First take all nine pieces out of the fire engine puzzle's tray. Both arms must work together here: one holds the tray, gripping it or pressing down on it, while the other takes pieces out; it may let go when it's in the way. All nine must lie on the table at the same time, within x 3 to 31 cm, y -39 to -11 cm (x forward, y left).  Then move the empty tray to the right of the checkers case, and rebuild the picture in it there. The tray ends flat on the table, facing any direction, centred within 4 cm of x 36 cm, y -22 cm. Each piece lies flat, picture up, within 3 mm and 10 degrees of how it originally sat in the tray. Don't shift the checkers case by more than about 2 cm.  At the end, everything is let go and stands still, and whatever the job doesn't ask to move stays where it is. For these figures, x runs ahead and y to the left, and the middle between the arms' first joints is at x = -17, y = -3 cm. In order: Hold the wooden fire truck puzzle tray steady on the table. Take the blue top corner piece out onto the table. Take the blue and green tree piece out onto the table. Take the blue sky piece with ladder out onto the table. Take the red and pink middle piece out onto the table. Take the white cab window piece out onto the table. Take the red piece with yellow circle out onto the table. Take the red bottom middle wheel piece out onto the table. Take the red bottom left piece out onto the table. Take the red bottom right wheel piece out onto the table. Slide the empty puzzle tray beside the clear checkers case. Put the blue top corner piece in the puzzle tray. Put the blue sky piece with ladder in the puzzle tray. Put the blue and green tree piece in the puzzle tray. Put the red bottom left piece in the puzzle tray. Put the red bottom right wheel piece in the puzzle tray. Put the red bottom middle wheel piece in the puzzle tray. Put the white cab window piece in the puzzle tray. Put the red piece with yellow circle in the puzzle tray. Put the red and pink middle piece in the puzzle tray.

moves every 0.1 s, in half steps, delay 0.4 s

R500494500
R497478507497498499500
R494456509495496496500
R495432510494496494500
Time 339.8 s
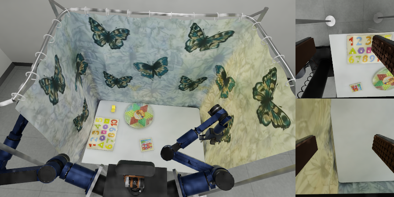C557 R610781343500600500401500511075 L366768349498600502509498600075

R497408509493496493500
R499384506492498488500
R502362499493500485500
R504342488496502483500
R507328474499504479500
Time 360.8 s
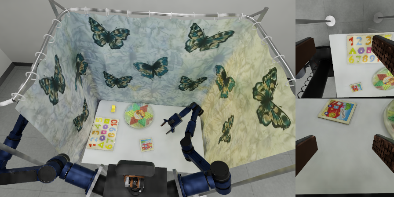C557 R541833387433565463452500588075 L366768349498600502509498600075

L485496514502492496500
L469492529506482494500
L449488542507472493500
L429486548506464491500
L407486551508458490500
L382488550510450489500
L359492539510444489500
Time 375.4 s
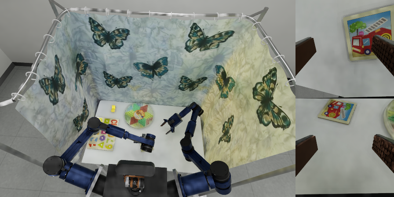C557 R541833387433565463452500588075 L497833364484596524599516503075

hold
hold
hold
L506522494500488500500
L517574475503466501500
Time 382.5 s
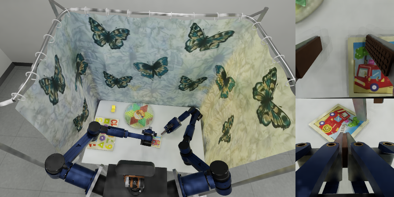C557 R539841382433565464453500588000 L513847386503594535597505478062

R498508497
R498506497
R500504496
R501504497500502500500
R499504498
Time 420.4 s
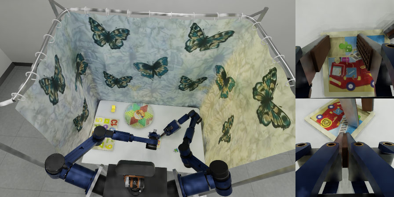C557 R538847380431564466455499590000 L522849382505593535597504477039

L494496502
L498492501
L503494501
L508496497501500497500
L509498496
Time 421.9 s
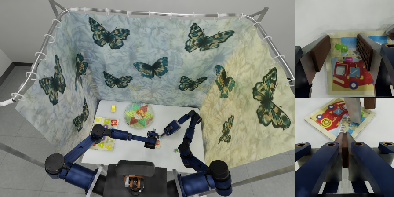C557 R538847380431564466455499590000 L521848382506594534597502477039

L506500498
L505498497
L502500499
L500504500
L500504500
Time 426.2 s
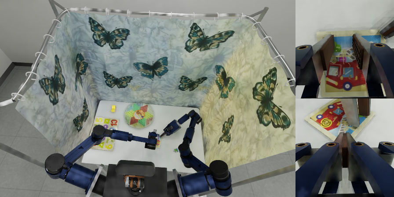C557 R538847380431564466455499590000 L524849381508594534597500477027

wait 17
L500500500
L500498500
L500498500500500500514
L500498500500500500506
hold
hold
hold
hold
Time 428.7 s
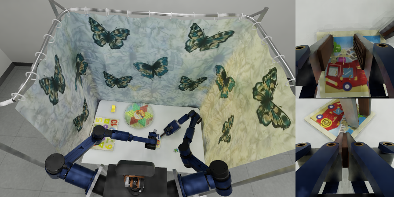C557 R538847380431564466456499590000 L524849381508594534597500477033

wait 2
L500498500
L500498500500500500495
L500500500500500500495
L500502500500500500495
L500504500500500500495
L500506500500500500495
hold
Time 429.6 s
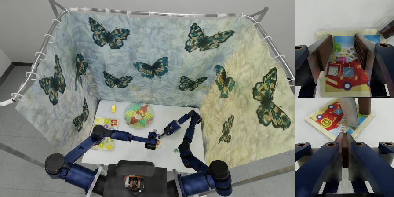C557 R538847380431564466456499590000 L524849381508594534597500477031

hold
L500500500
L500500500500500500508
hold
hold
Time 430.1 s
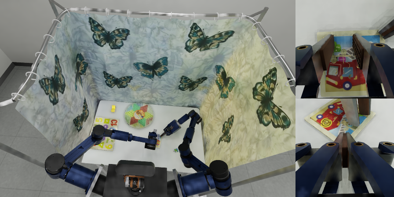C557 R538847380431564466456499590000 L524848381508593535597500476027

hold
hold
hold
hold
hold
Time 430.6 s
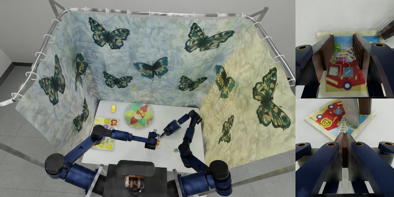C557 R538847380431564466456499590000 L524848381508593535597500476027

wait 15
L500498500
L500496500
L500498500500500500514
L500500500500500500506
hold
hold
hold
hold
hold
L499500498
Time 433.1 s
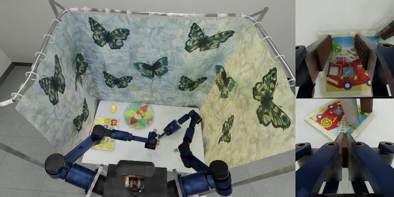C557 R538847380431564466456499590000 L524848381508593535597500476034

L501502497497500499500
L501504497
hold
L500502500500498500495
L500502500500498500495
L500504500500500500495
L500504500500500500495
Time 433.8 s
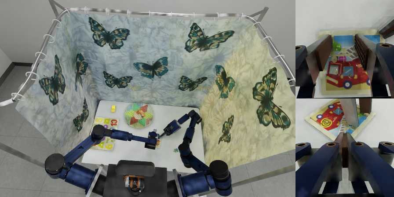C557 R538847380431564466456499590000 L524848381508594534597500477034

L500504500500500500495
L500506500
L500504500
hold
L500502500498500501508
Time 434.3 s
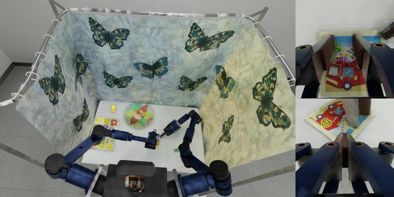C557 R538847380431564466456499590000 L524849381508594534597500477027

hold
L500500500500500500495
L500500500500500500495
L500500500500500500495
L500500500500500500495
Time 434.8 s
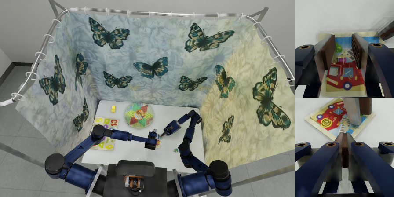C557 R538847380431564466456499590000 L524848382508593535597500477025

L500500500500500500495
L500500500500500500495
L500500500500500500495
L500500500500500500495
L500494500500500500495
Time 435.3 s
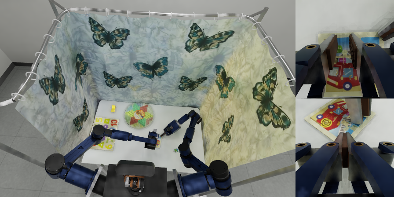C557 R538847380431564466456499590000 L524848382508593535597500477016

L500490500500500500495
L501480502500500500495
L500474500
L499470503
L499480503
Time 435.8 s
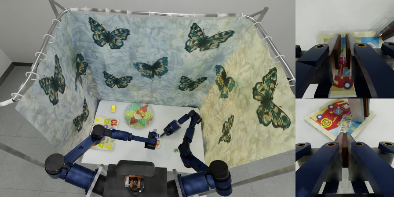C557 R538847380431564466456499590000 L524847381508593535597500477004

L501492502
hold
hold
hold
hold
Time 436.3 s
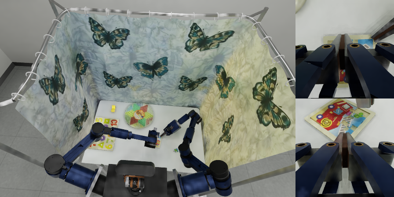C557 R538847380431564466456499590000 L524842382508593535597500477000

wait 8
L500504500500500500538
L500508500500500500538
L496508498501500502531
L492506498499500503511
L492506495
L493504497
L493504497501500502500
L494504499
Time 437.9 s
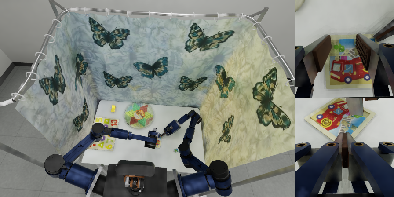C557 R538847380431564466456499590000 L523843382508593535597501477037

L496504498499500503500
L496504498
L496504498
L494502499
L496502498
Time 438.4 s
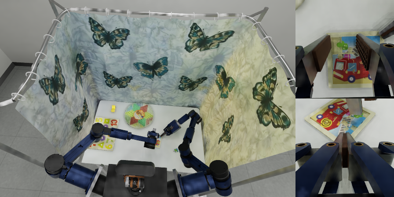C557 R538847380431564466456499590000 L522844381506593535597502477037

L497502499499500503500
L497504499
L498504497
hold
L498502501
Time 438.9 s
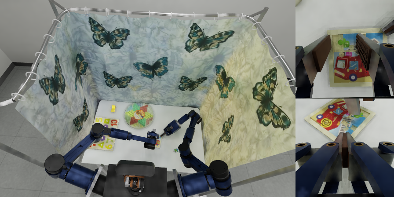C557 R538847380431564466456499590000 L521845381505594535597503477037

L498504501
L500504500
L500504500
hold
hold
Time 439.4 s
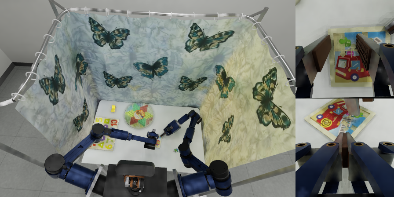C557 R538847380431564466456499590000 L520846380504594534597504477037

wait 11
L506506506
L509512511
L506512506
L501508502
L499504503
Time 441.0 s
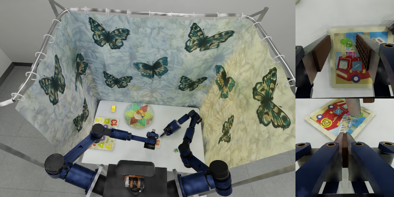C557 R538847380431564466456499590000 L520846381504594535597504477037

L500502507
L493500504
L487500499
L484500501
L491496501
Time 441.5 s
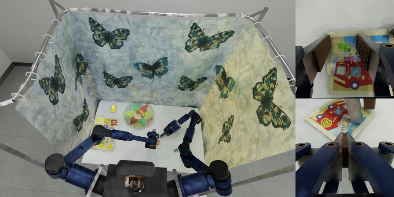C557 R538847380431564466456499590000 L521848382504594534597504477037

L498492501
L504494500
L507498500
L509498499501500497500
L508498497
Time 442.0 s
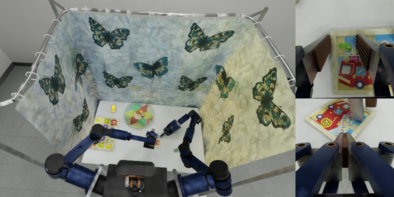C557 R538847380431564466456499590000 L519848382504594534597504477037

L505498497499500498500
L506498498
L506498498
L506500498499500498500
L506500498
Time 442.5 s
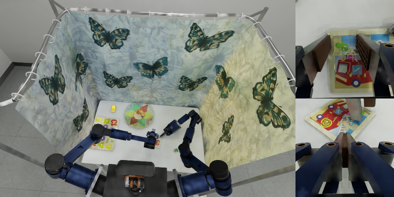C557 R538847380431564466456499590000 L520847382505594534597503477037

L504498500
L504498500501500497500
L504500500
L503500501
L504498500
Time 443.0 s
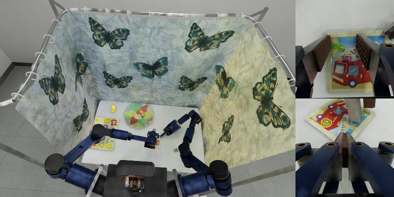C557 R538847380431564466456499590000 L522847382506594534597502477037

L504498500
L502502499
L500504500
L500504500
hold
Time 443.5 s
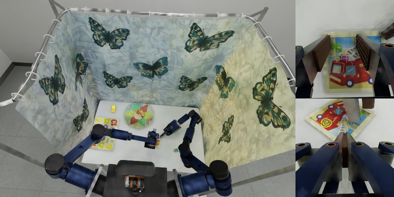C557 R538847380431564466456499590000 L523847381507594534597501477037

hold
hold
hold
hold
hold
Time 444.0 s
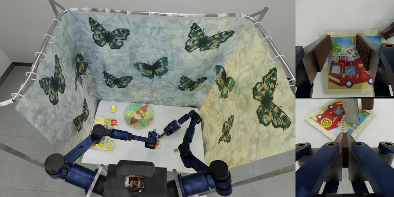C557 R538847380431564466456499590000 L523847381507594534597501477037

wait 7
L500502500
L501504497499502498500
hold
L498502501
L500504500
hold
L500500500500500500495
L500500500500500500495
L500500500500500500495
L498500501500500500495
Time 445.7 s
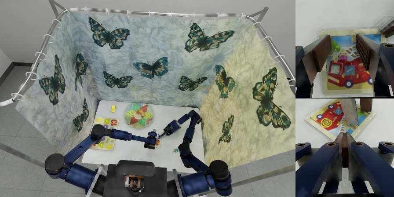C557 R538847380431564466456499590000 L523848381508594534597500476037

L500500500500500500495
L500500500500500500495
L500500500500500500495
hold
hold
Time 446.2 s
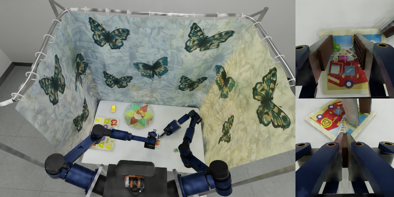C557 R538847380431564466456499590000 L523848381508594534597500476029

hold
hold
hold
L500502500
L500504500
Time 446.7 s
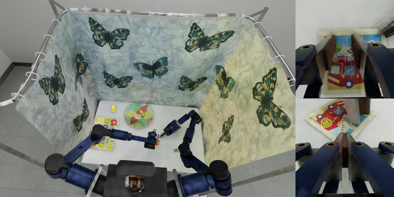C557 R538847380431564466456499590000 L523848381508594534597500476023

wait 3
L500502500500500500495
L500502500500500500495
L500500500500500500495
L500500500500500500495
L500500500500500500495
L500500500500500500495
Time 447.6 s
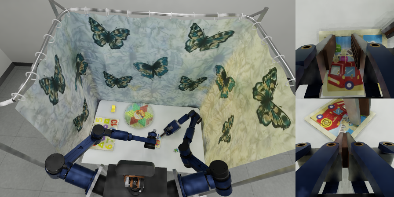C557 R538847380431564466456499590000 L523849381508594534597500476022

L500500500500500500508
hold
hold
hold
hold
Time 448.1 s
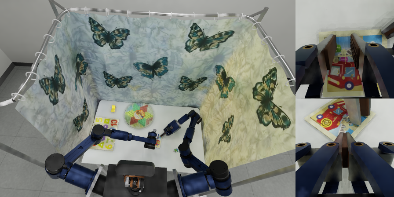C557 R538847380431564466456499590000 L523849381509594534597500476021

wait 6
L500494500
L500490500
L500482500
L500474500
L501470502
L501480502
L501492502
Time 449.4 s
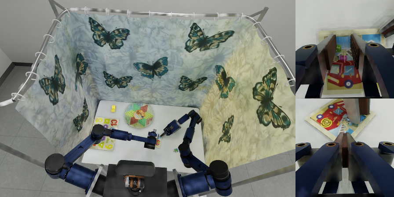C557 R538847380431564466456499590000 L523848381509594534597500476021

hold
hold
hold
hold
hold
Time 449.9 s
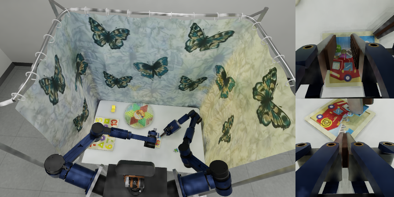C557 R538847380431564466456499590000 L524843381509594534597500476021

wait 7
L514498489500508500500
L551496460502532499500
L590492425504556495500
L603488405506564494500
L592486407506560494500
L561490432504540495500
L522496471502514499500
L504500495
hold
